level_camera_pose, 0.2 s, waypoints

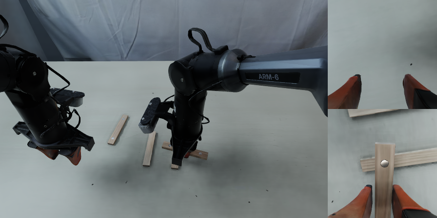R 44 440 301, 0 100 0, 30 0 95, 17. L -218 412 265, 0 100 -2, 97 0 -25, 44. Camera 497, -1 71 70, 100 1 0
R511610325500600500530500595017 L446603316500600498597500475044

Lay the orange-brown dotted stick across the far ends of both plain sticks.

R508610331501600500526500597000 L446603316499600498597500475044
